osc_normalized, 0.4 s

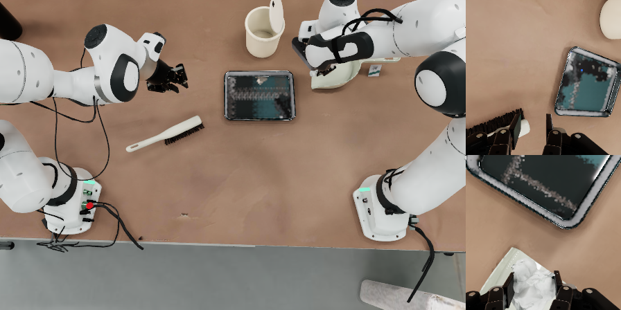R 453 -308 76, -2 -3 -100, 83 56 -3, 50. L 315 158 176, 8 -44 -89, 25 -86 45, 34. Camera -190 -8 1175, 27 -1 -96, 2 -100 1

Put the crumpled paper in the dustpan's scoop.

[0.158, -0.330, 0.010, 0.001, 0.002, -0.210, 0.79, 0.113, -0.252, -0.239, -0.113, -0.039, -0.186, 0.23]
